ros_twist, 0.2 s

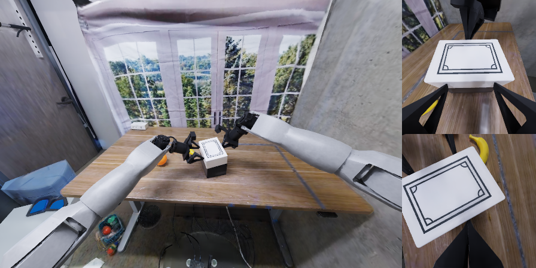R 736 -68 149, 25 43 -87, 96 -24 16, 0. L 700 67 133, 24 -85 -46, -97 -23 -9, 89. Base. Camera 153 62 574, 86 0 -51, 0 -100 0

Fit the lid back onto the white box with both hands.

right_twist: {linear: {x: 0.014, y: -0.019, z: -0.024}, angular: {x: -0.02, y: -0.02, z: -0.03}}
right_gripper: {position: 0.000}
left_twist: {linear: {x: 0.009, y: 0.012, z: -0.036}, angular: {x: 0.03, y: 0.03, z: 0.00}}
left_gripper: {position: 0.089}
cmd_vel: {linear: {x: 0.000, y: 0.000}, angular: {z: 0.00}}
